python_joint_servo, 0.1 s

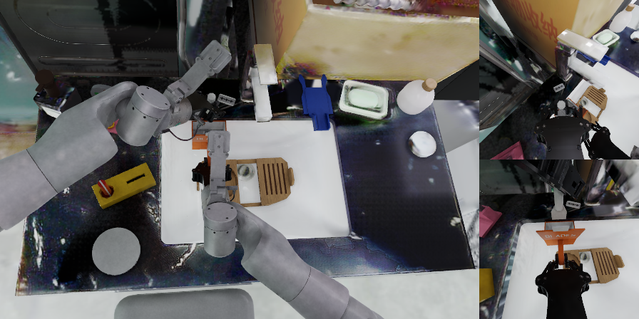R joints 17 21 -51 -105 65 30 -66, 472 -68 137, 75 0 -66, 0 -100 0, 14. L joints -73 20 83 -76 -83 41 13, 578 -66 245, 50 -50 -71, -71 -71 0, 17. Camera 161 -5 1012, 34 -14 -93, -7 -99 13
right.servo_j([0.305, 0.373, -0.888, -1.828, 1.137, 0.523, -1.147])
right.gripper.move(0.014)
left.servo_j([-1.269, 0.343, 1.451, -1.326, -1.454, 0.710, 0.230])
left.gripper.move(0.017)

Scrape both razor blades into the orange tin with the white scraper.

right.servo_j([0.291, 0.363, -0.868, -1.830, 1.111, 0.536, -1.135])
right.gripper.move(0.000)
left.servo_j([-1.272, 0.348, 1.441, -1.338, -1.464, 0.725, 0.242])
left.gripper.move(0.000)
